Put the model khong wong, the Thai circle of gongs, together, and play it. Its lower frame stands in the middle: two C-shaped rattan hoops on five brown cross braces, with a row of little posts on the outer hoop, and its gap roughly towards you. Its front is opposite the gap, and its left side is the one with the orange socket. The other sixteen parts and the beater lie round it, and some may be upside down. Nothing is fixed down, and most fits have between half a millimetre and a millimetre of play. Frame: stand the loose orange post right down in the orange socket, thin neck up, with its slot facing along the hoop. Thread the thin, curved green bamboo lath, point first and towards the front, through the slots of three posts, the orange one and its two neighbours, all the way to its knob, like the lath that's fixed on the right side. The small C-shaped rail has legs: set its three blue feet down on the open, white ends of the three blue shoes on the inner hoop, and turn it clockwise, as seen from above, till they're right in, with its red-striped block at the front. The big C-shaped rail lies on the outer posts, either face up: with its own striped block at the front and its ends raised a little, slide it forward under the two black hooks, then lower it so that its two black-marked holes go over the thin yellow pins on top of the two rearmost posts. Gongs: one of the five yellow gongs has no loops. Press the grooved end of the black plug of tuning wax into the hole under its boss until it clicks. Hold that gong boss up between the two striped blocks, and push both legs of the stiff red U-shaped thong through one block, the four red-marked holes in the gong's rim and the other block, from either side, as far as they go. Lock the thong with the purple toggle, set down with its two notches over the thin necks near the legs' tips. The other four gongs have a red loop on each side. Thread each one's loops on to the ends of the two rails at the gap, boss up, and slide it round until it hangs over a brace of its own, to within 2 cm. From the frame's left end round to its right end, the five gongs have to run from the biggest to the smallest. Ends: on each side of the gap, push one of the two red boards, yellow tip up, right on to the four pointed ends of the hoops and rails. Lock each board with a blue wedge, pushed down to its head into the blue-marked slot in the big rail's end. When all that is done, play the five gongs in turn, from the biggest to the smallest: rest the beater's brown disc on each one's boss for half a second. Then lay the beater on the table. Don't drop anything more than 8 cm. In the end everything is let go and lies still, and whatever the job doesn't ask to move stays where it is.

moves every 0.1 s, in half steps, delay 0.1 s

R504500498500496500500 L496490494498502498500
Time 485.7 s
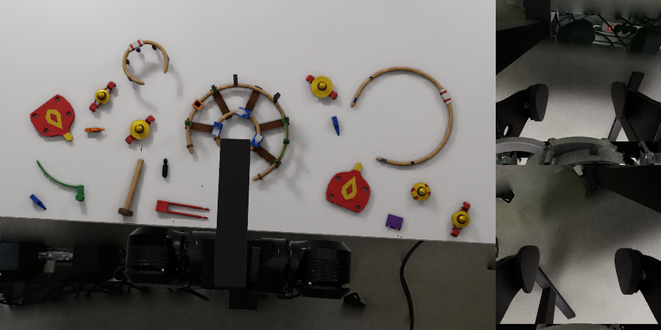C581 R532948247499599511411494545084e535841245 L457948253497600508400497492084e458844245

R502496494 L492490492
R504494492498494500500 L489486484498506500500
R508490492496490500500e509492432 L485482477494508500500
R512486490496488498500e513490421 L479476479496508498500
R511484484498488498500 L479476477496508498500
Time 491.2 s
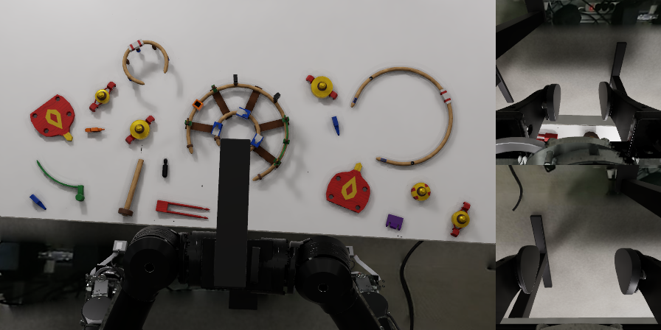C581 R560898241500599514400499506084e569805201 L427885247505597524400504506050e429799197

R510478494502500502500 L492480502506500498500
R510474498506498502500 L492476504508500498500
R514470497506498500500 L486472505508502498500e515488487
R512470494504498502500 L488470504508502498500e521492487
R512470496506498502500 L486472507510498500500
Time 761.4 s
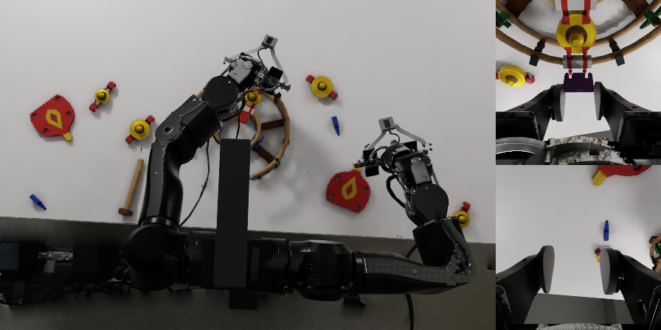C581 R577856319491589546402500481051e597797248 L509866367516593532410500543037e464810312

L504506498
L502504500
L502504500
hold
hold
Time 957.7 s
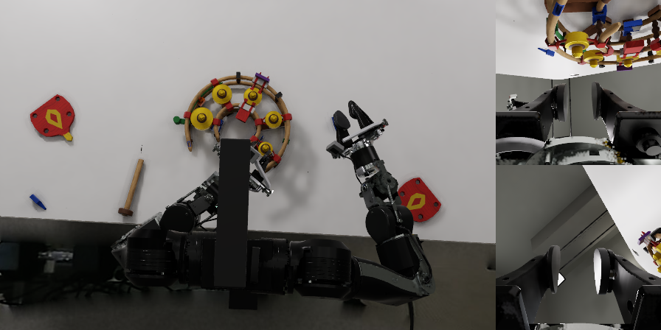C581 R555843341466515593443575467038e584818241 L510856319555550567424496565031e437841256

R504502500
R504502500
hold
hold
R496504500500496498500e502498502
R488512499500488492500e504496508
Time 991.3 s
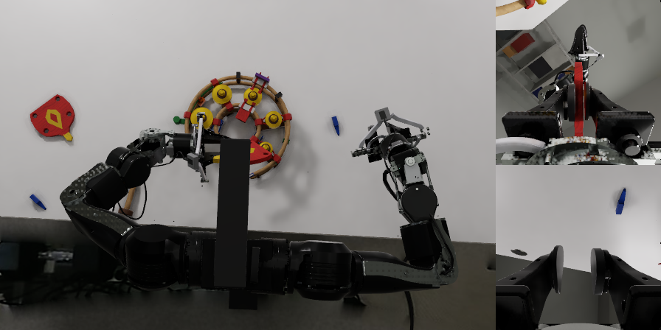C581 R576853334492574567404513474030e592808249 L497840315600495499498445583010e414820280

R476478555534480493500e501500516
R470476551534478495500e501500516
R462472550536474494500e499500518
R456472544536470494500e501498518
R445470536534466495500e501498520
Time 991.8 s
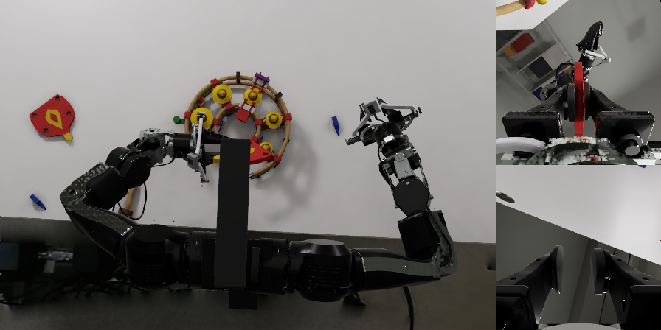C581 R568846347480550584412528462030e592808253 L497840315600495499498445583010e414820280

R439470529534464495500e501498520
R433468521534462497500e499496522
R428474509530458499500e499496522
R426476499528456499500e499496522
R427478489526456499500e499496520
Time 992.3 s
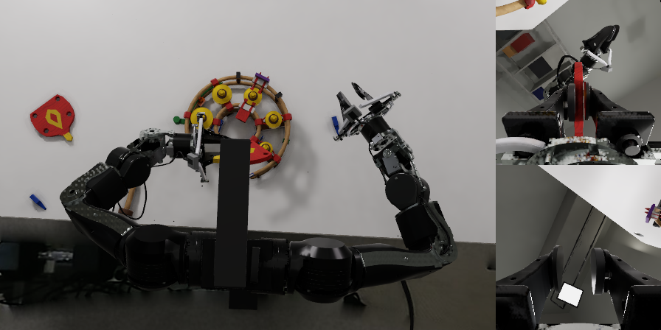C581 R552839350452527583429544445030e592807257 L497840315600495499498445583010e414820280

R425482477524452499500e501494520
R427486467522452501500e501494520
R432492459518452503500e499494520
R438494451514452503500e499494518
R446498444510452502500e501492518
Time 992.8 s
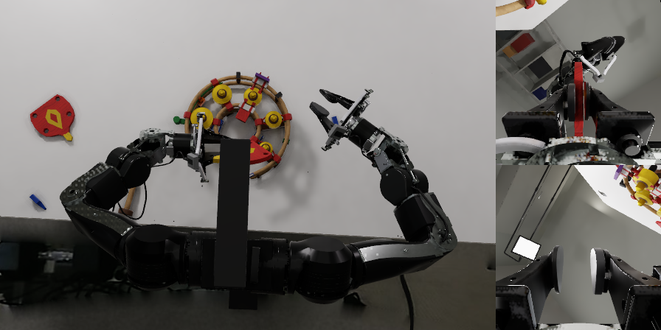C581 R534835341421511560454554429030e592805262 L497840315600495499498445583010e414820280

R451498440508454502500e501492518
R459502438506456504500e501492516
R467502437504458504500e501494516
R475504439500460502500e499494514
R482502443500464502500e501494512
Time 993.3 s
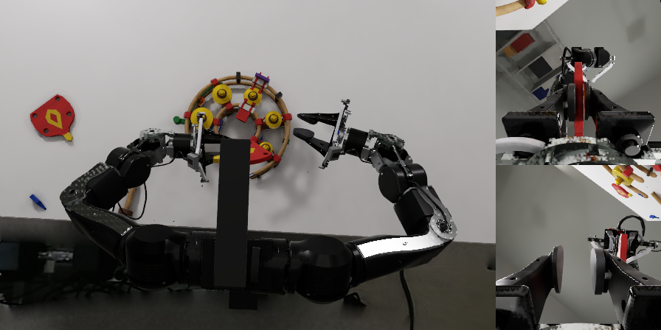C581 R525835326404506526482557420030e592804265 L497840315600495499498445583010e414820280

R488504448498468502500e501494512
R492504454498472502500e500494510
R496502460496478502500e500496508
R497502468496482502500e500496506
R499502476498486500500e500496504
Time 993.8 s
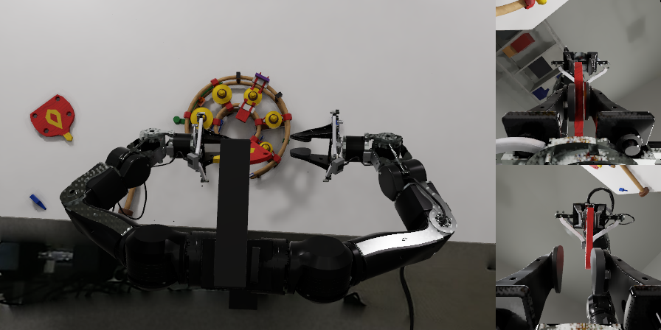C581 R523835315400504505498556417030e592803267 L497840315600495499498445583010e414820280

R499502486498492498500e500498504
R500500494e500500502
R500502496
R500502496
R500500494
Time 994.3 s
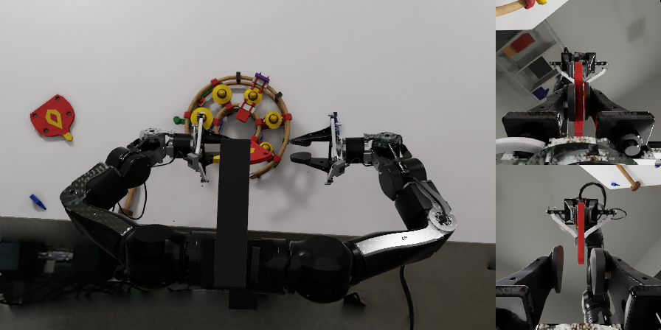C581 R522836313400505501502555416030e591804268 L497840315600495499498445583010e414820280

R500500496
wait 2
R478502499e494508504
R440504501e485522513
R424500497e481528515
R450494494500496506500e486518511
R484496497
hold
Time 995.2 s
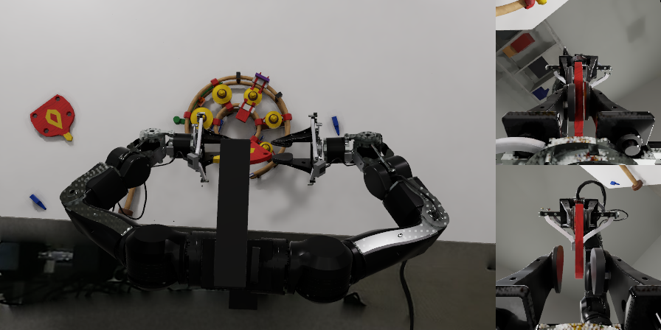C581 R512836313400505500503555417030e589806270 L497840315600495499498445583010e414820280

hold
hold
R500500502500502502493
R500500502500502502493
hold
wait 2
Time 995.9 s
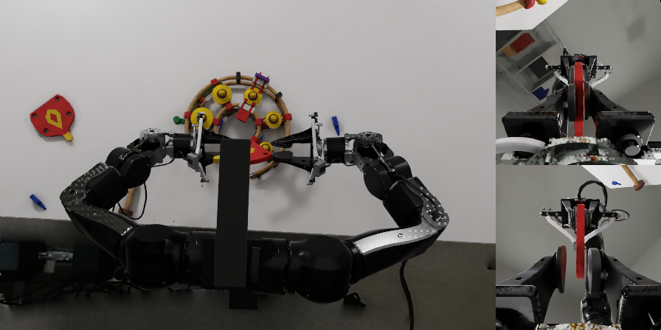C581 R512836313400504501502555417024e589806270 L497840315600495499498445583010e414820280

hold
R492500500
R484500499
R478500499
R478498497
R480498497
R482498497
R482498497
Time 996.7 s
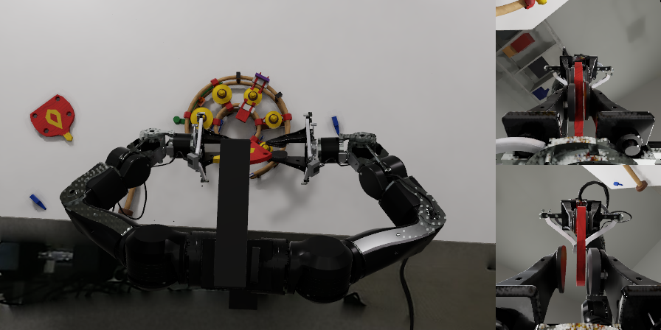C581 R509836313400504501501556417024e588808270 L497840315600495499498445583010e414820280

R484498497
R486498497498498502500
R486498497
R488498497
R488500497
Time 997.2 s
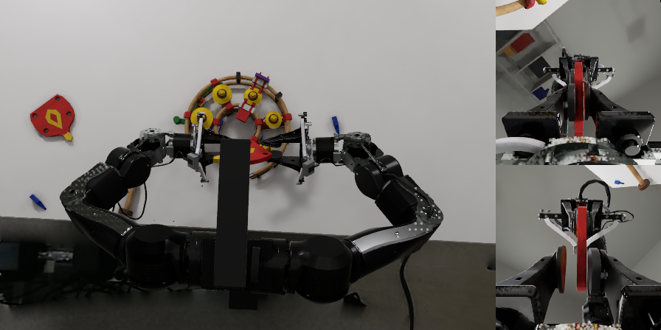C581 R506836313400504501501555417024e587809271 L497840315600495499498445583010e414820280

R490500496
R490498496
R490498496
R490498496
R490498496
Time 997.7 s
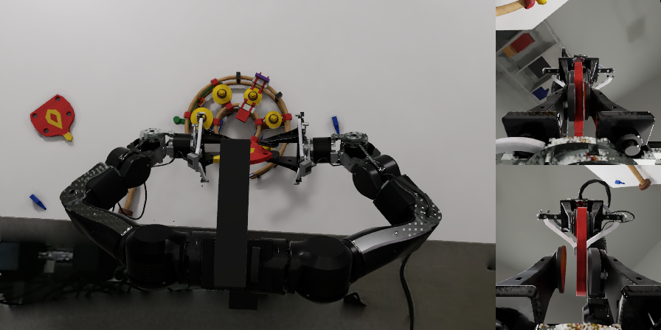C581 R505836313400504501501555417024e586809271 L497840315600495499498445583010e414820280

R490498496
R490500496
R492500496
R492500498
R492498498
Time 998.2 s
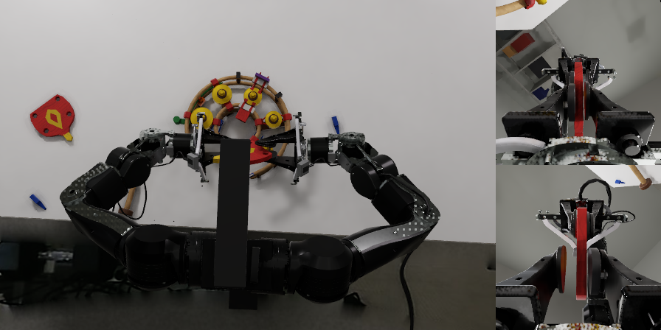C581 R504836313400503501501555417024e586810272 L497840315600495499498445583010e414820280

R490498496
R492498496
R494498496
R496500498
R496500498498498500476
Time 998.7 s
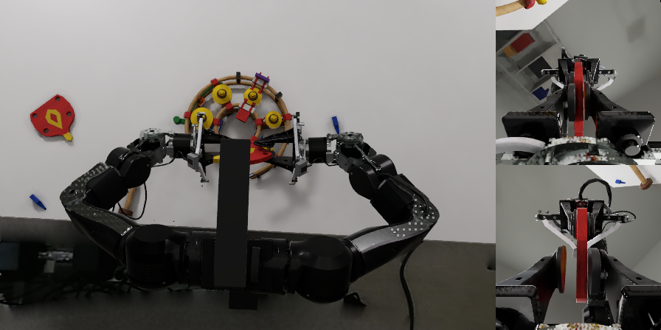C581 R503836313400503501501555417024e585810272 L497840315600495499498445583010e414820280

R496500498498498500476
R498498500500498500489
R498498500500500500491
R498498500500500500491
R498500500500500500491
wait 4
L500500500500500500516
L500500500500500500516
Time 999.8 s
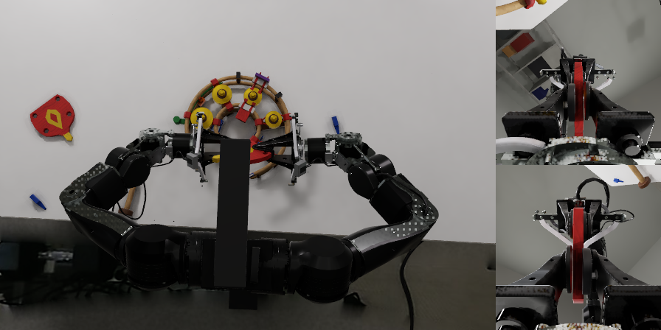C581 R502837313400504500502554416010e585810272 L497840315600495499498445583012e414820280

L500500500500500500513
hold
hold
hold
hold
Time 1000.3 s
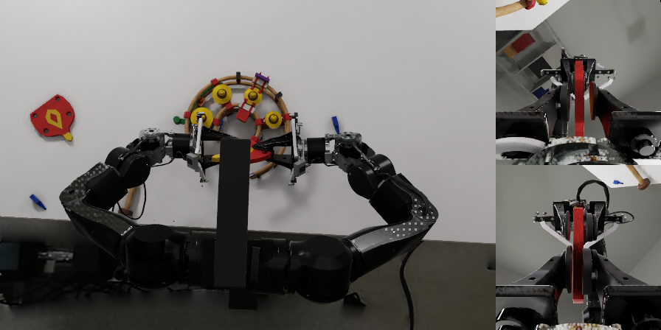C581 R502837313400504500502554416010e585810272 L497840315600495499498445583024e413819279

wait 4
L482502501e494494496
L442504502e478482489
L406506504e465470481
L410510506498496502500e467470481
L450506506e482484489
L484504503
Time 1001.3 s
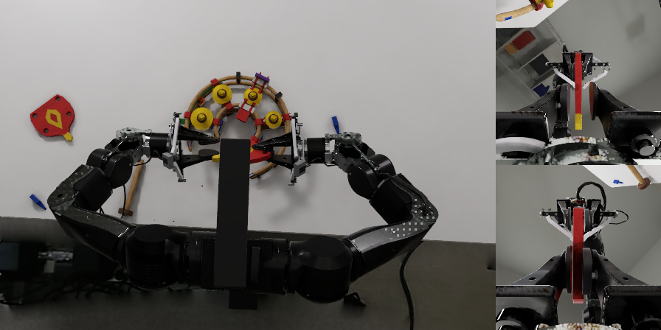C581 R502837313400504500502554416010e585810272 L482841316600495499498445584024e409815277

hold
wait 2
L498500500500498500500e498500498
L498500508500494502500e498500496
L495500520500486502500e498500494
L493498532500480502500e496498492
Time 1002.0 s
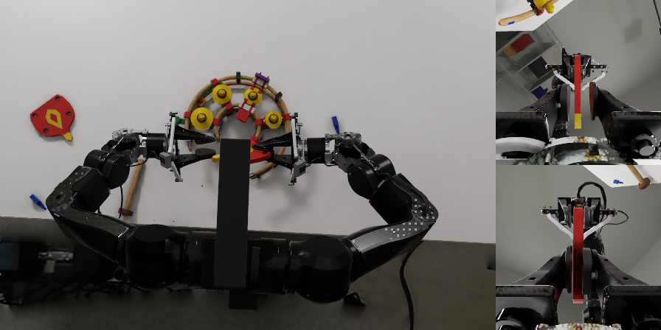C581 R502837313400504500502554416010e585810272 L482841317600495503495446584024e408815276

L488498543500474504500e494498488
L480498551498468506500e491496484
L472498557496462508500e489496480
L465500562492458508500e487494479
L457498564490454508500e487492479
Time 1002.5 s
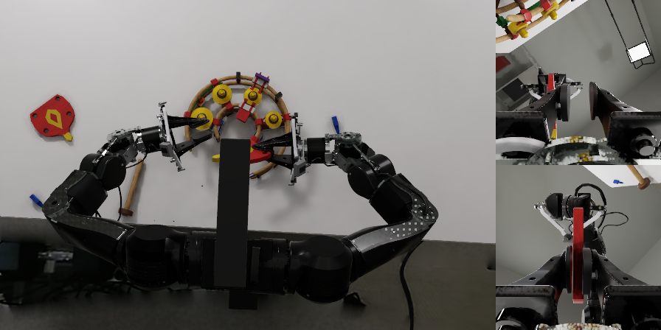C581 R502837313400504500502554416010e585810272 L478841330595501532473448581024e406814273

L447502564488452510500e487492477
L436504561486450511500e487492475
L426506557482448509500e487490475
L420510549476450509500e485488475
L416512542474450509500e485488475
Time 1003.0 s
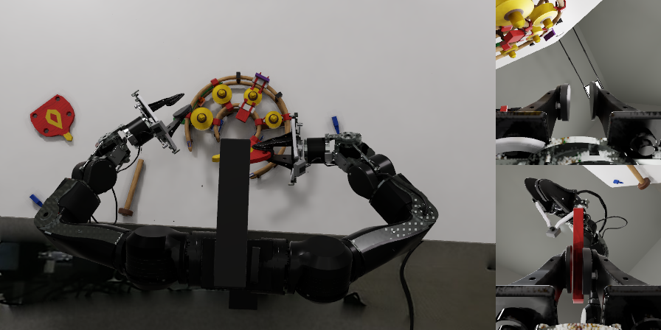C581 R502837313400504500502554416010e585810272 L462843346572516568444456570024e403813268

L411514532472450509500e487486475
L413518518468452507500e487484475
L414520506464456506500e487484477
L420520493462460504500e487484477
L423522483462462504500e487482479
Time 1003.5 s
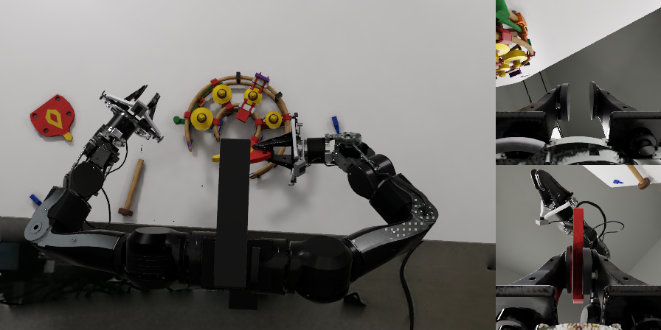C581 R502837313400504500502554416010e585810272 L441848350539542582420471553024e401810262

L433522473462464504500e487482481
L440520464460470502500e489482480
L452516458460474500500e489482482
L458514454462476500500e489482484
L470512449464482500500e491482486
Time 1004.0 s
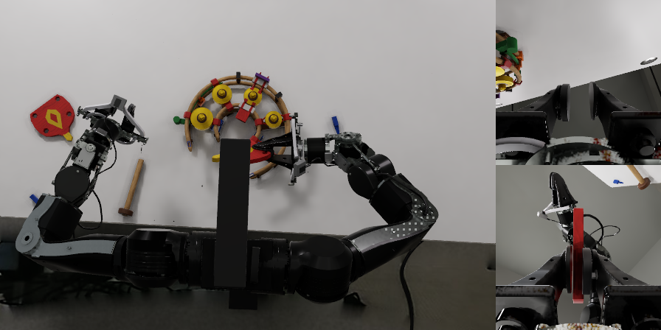C581 R502837313400504500502554416010e585810272 L428854341518570569408486537024e398806258

L476508449466484499500e492484488
L482506451468488499500e494484490
L488502456472490499500e494486492
L490500462476492499500e496488494
L495498468482494499500e496490494
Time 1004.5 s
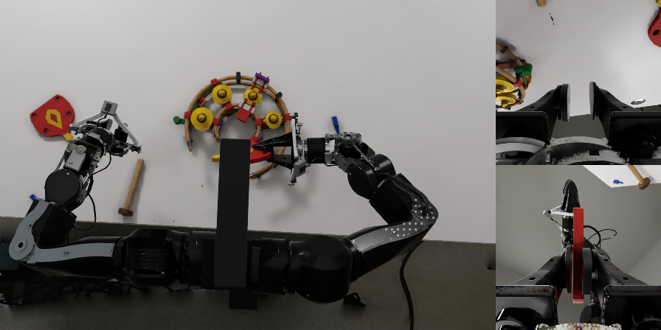C581 R502837313400504500502554416010e585810272 L424856330513586550405497530024e397803256

L495496476486496499500e498492496
L497498484492498500500e498496498
L498498494e498498500
hold
hold
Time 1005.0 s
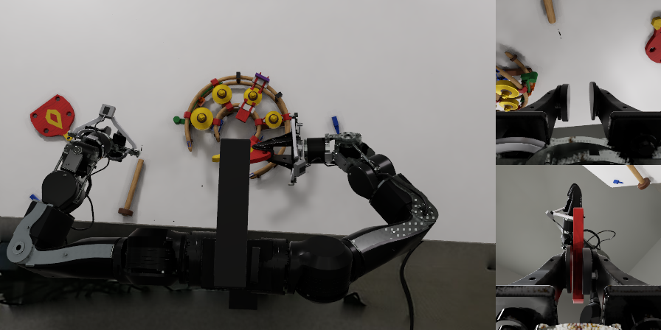C581 R502837313400504500502554416010e585811271 L423856326513589545404500528024e396802255

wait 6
R502502502500506502490e502504492
R508512504500520506490e505512470
R516526503498538510490e508518446
R530540501494548508490e511518427
R536542496490546504490e509514428
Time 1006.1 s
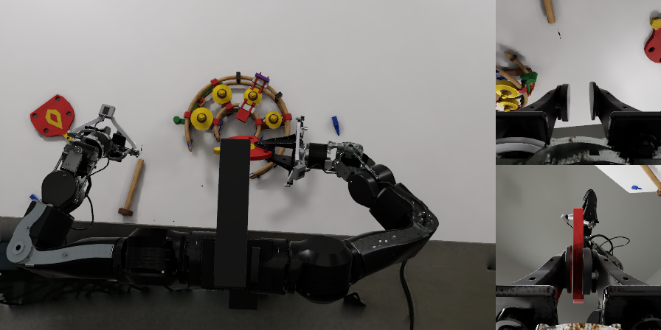C581 R505840316403498526477555419010e586813265 L423855326512589545404499528024e396802255

R532532495492534502490e508506448
R516516491494516502490e505502472
R506508494
hold
hold
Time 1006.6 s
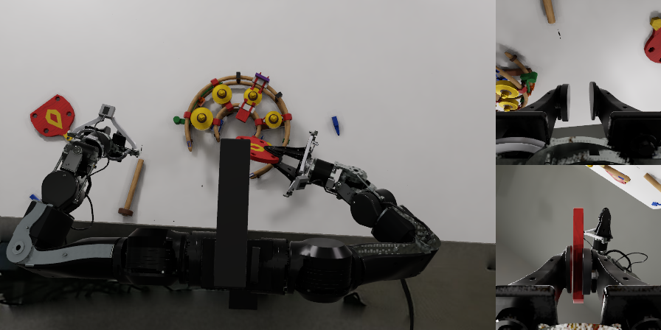C581 R508844315407498536468551420010e587814258 L423855326512589545404499528024e396802255

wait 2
L502500502500502498500e500500502
L510502504502504496500e500502502
L520508503506506494500e502504500
L532512505510510490500e504508500
L544516504511512486500e504512500
L554520502511514482500e506514498
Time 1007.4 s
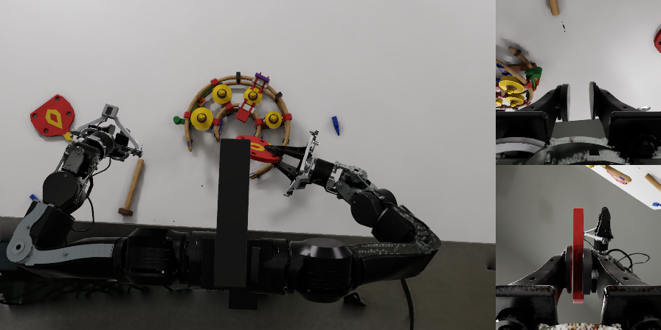C581 R508843315407498536468552421010e587814258 L428856328520584550406502533024e396802255

L566520497513516477500e508516498
L572518495515516475500e508518498
L578514491517516471500e508518496
L585510484517516465500e510520496
L589506478516516463500e510522496
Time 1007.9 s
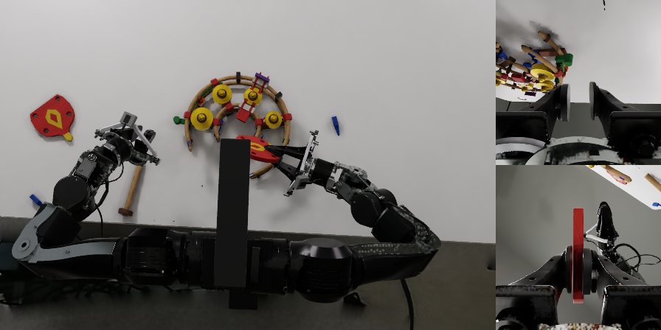C581 R508843315407498536468552421010e587814258 L445857328544568558413517547024e398806254

L589500472516514459500e512522496
L589492466514514457500e512522496
L583486465514512455500e512522496
L578478461512508451500e512522496
L572474459510506452500e512522496
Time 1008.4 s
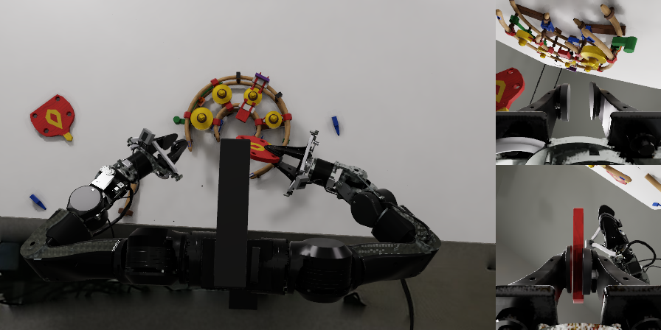C581 R508843315407498536468552421010e587814258 L465853321570537561429538559024e400810253

L564470457508504452500e512522496
L554466458506504450500e514520495
L544464460504502452500e512520496
L535466465502498456500e512518496
L527468467502496458500e512518496
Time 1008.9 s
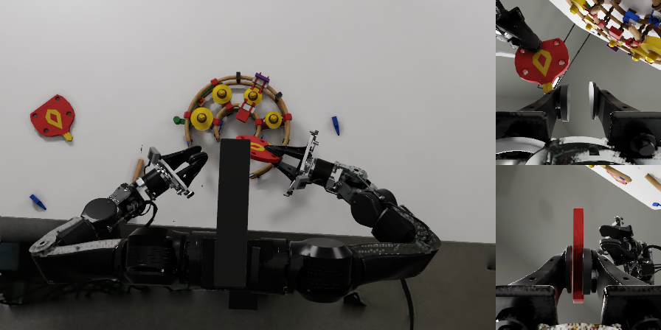C581 R508843315407498536468552421010e587814258 L477843313579502562449558563024e402814252

L519470467500498460500e512516496
L513476471498498464500e510514496
L507482478497496470500e508512496
L505486482497496476500e508510498
L503490488497498482500e506508498
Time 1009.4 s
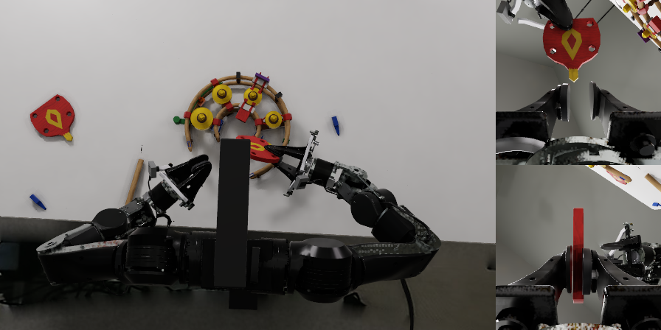C581 R508843315407498536468552421010e587814258 L479837307574480565464570562024e404816251

L504494492497500488500e504506498
L504498496498500494500e504504498
L502502496
L502502496
hold
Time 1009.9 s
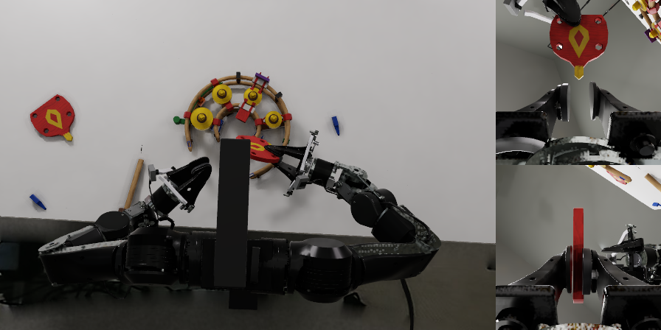C581 R508843315407498536468552421010e587814258 L479836306573478565467572562024e405817251

hold
hold
L517496513e508512508
L544486538e523528523
L552478548e527534531
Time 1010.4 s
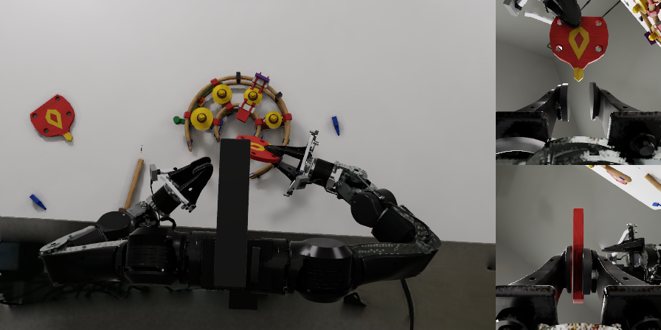C581 R508843315407498536468552421010e587814258 L482837309573480566467573560024e406819252

L533476531506500496500e519522521
L512488509
L504496502
hold
hold
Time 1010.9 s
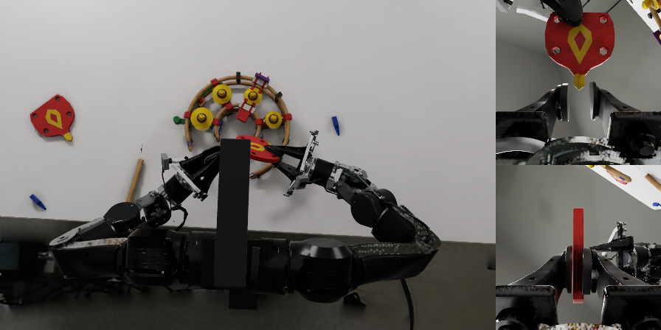C581 R508843315407498536468552421010e587814258 L486834313572477565468572561024e409822255

L500498502500500502505
L500498500500500500505
hold
hold
hold
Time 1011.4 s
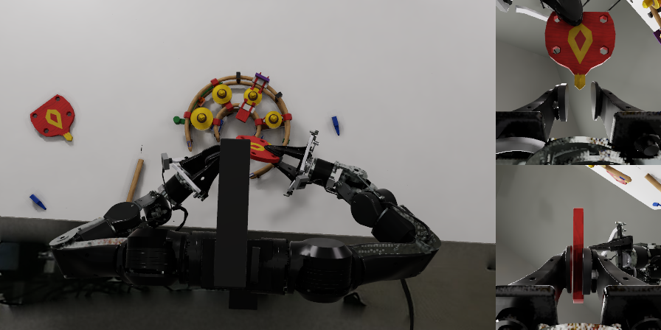C581 R508843315407498536468552421010e587814258 L487833313572477565468572561029e409822255

hold
L504500504
L506498506
L508498508
L508498508
L508498506
L506498506
L506498506
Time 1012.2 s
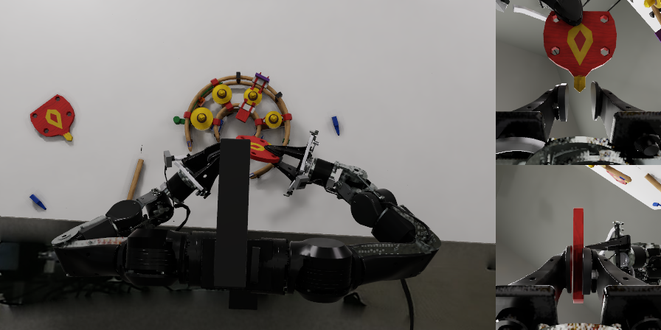C581 R508843315407498536468552421010e587814258 L488833314572477565468572561029e410823256

L506498506
L506498504
L506498504
L506498504
L504498504
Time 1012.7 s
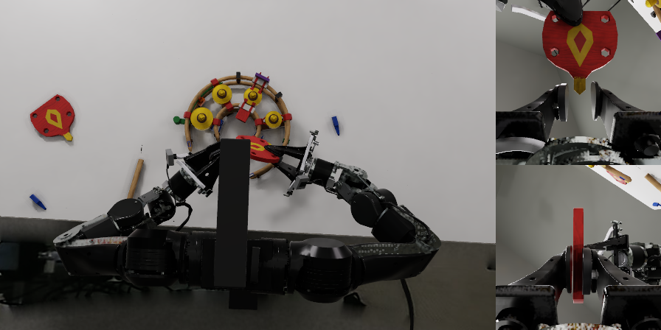C581 R508843315407498536468552421010e587814258 L489833315572477565468572561029e410824256

L504498504
L506498504
L506498504
L506496504
L506498506
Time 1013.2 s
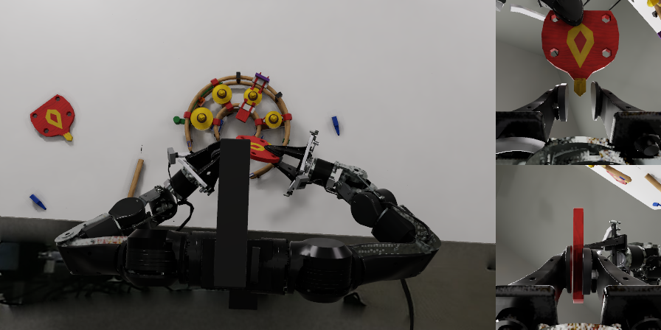C581 R508843315407498536468552421010e587814258 L490833316572477565468572561029e411824257

L504498504
L502500504
L502500502
L502500502500500500471
L502500500500500500471
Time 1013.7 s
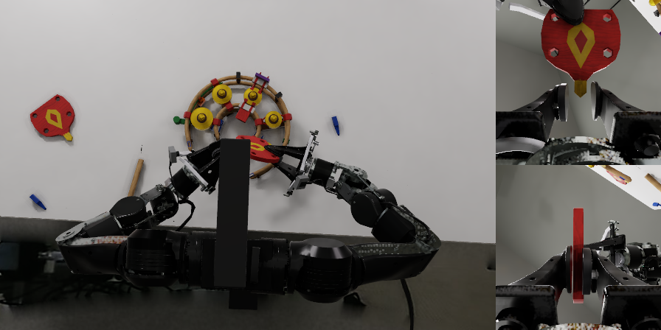C581 R508843315407497536468551421010e587814258 L490832316572477566467572561016e411825257

L502500500500502500484
L502500500500502500484
L502500500500500500484
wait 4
R500500500500500500516
R500500500500500500516
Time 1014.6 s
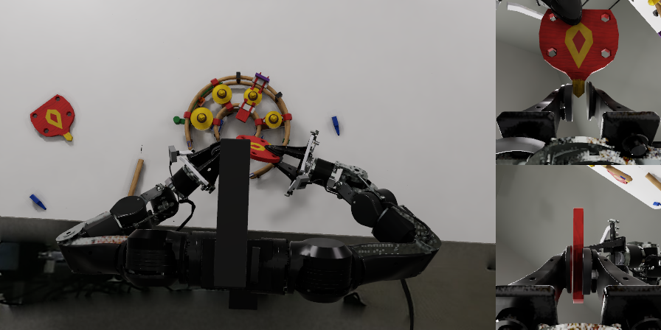C581 R509843315407497536468552421012e587814258 L491832316572477565468572561016e411825258

R500500500500500500513
L496498502
L496498500
L498498500
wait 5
R522502491e510488492
R563502475e527468475
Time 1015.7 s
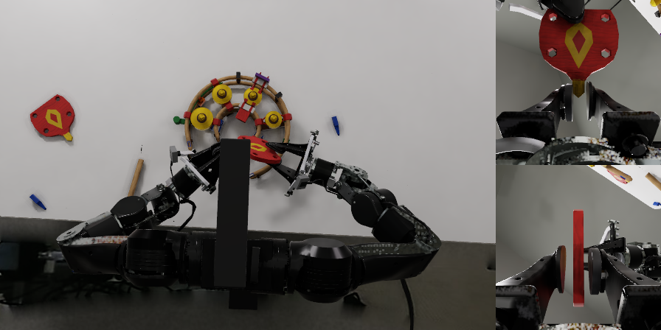C581 R509843314407496536468552421025e588813257 L491832316572477565468572561016e412825258

R581504473e531458469
R557512486498504494500e521472479
R522508495
R504502500
hold
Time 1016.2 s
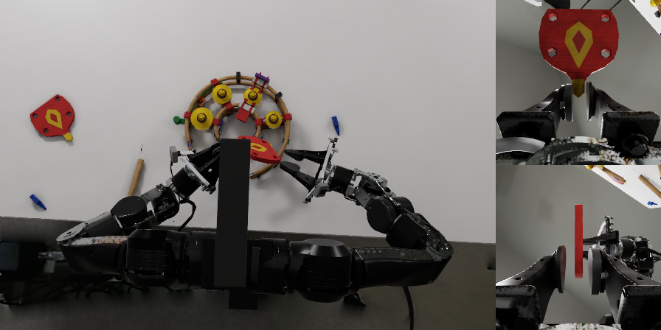C581 R519843311407498536468552421025e591808254 L491832316572477565468572561016e412825258

hold
R502502504500504500500e500500498
R509502514498508498500e500500498
R517504527496514496500e502498498
R528504543494524494500e502496498
R538504554492530492500e504494496
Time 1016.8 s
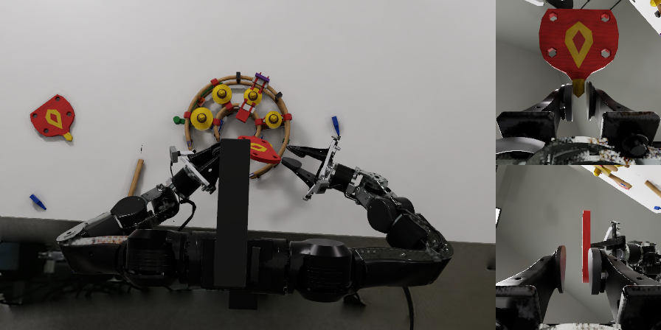C581 R522844316411500545461551423025e591808253 L491832316572477565468572561016e412825258

R549504562490536490500e506492496
R559504566488540491500e506490496
R567508563484542491500e506490494
R579508563480546489500e508488494
R584510557476548489500e508486494
